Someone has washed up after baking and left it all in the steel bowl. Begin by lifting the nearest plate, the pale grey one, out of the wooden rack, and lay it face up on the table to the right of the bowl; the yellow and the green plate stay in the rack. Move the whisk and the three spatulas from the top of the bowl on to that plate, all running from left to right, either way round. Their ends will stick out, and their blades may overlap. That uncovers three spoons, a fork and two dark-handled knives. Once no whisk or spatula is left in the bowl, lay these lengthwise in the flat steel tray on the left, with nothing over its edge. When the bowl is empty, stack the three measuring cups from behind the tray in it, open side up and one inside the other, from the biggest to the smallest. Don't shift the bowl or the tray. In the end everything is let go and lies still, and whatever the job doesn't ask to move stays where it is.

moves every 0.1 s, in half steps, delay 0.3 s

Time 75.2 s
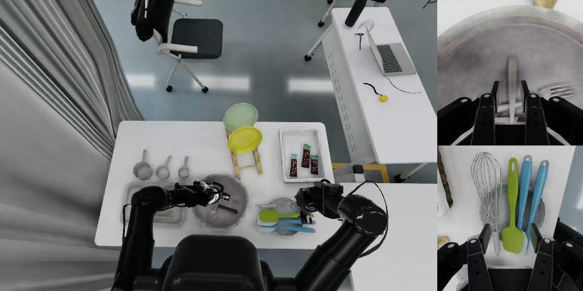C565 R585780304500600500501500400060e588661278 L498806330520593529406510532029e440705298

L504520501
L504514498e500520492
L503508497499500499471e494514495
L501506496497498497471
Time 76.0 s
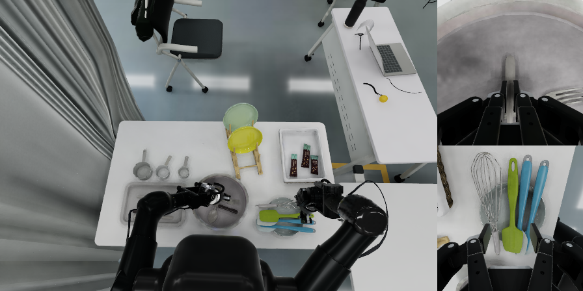C565 R585780304500600500501500400060e588661278 L499813330521594528406512531010e443712295

L500482500
L500464500
L502442504
L500434506
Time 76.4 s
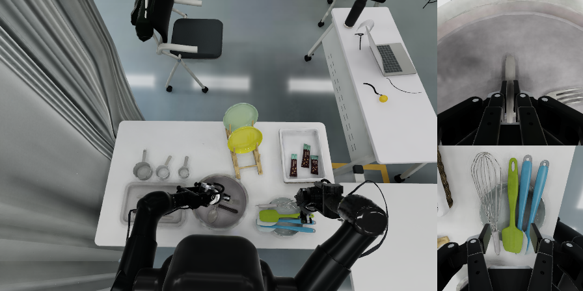C565 R585780304500600500501500400060e588661278 L499813330520594528406511531010e442711295

L500420506
L502412504
L502442510
L501476511
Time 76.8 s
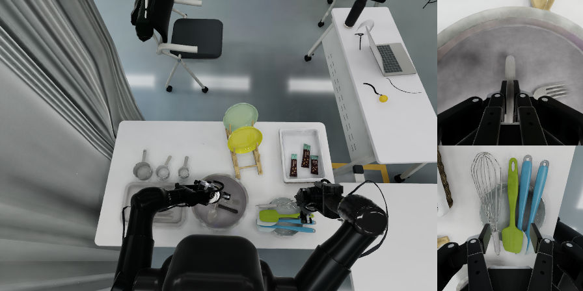C565 R585780304500600500501500400060e588661278 L499802329520594527406512531010e439705297

L499496504
L500498500
hold
L454494491499524504491
